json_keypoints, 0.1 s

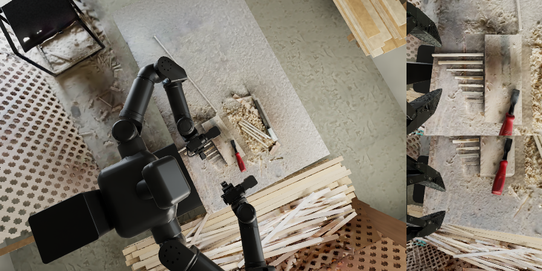R 280 -179 147, -1 0 -100, 13 -99 0, 47. L 228 97 130, -1 0 -100, 14 -99 0, 89. Camera 211 -18 1404, 6 13 -99, 91 -42 0
{"right": {"points": [280.7, -178.6, 266.8, 275.5, -145.6, 146.7, 284.5, -212.2, 146.8]}, "left": {"points": [228.7, 96.7, 250.3, 235.4, 42.9, 130.2, 220.0, 150.9, 130.5]}}

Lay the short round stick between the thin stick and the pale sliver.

{"right": {"points": [280.8, -178.8, 266.7, 275.6, -145.8, 146.7, 284.6, -212.6, 146.8]}, "left": {"points": [224.6, 99.6, 259.4, 232.5, 43.1, 139.3, 216.4, 156.2, 139.4]}}
